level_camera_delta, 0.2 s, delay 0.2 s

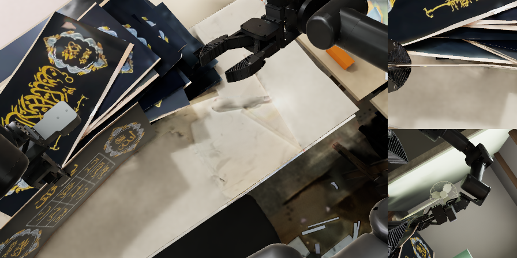R 42 642 296, -78 -13 -62, -59 51 63, 80. L -303 783 94, 6 100 -6, 73 -8 -68, 2. Camera 1021, 0 97 25, 100 0 0

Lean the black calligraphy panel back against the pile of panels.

R500500500500500500501 L500505500500500500498
